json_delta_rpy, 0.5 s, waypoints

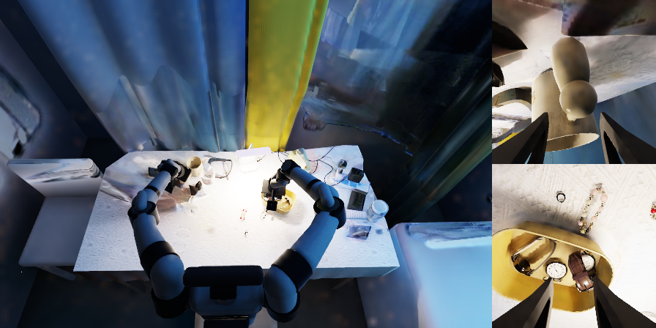R 441 -183 120, -1 0 -100, 18 98 0, 34. L 606 237 87, 52 -12 -85, 48 86 18, 44. Camera -138 -41 1267, 55 -2 -83, -2 -100 1

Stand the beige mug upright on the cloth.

{"right": {"position": {"x": 0.1, "y": 0.1, "z": 0.0}, "grip": 0.39}, "left": {"position": {"x": 6.2, "y": -2.1, "z": -17.2}, "rotation": {"roll": 0.0, "pitch": 0.6, "yaw": -0.1}, "grip": 0.46}}
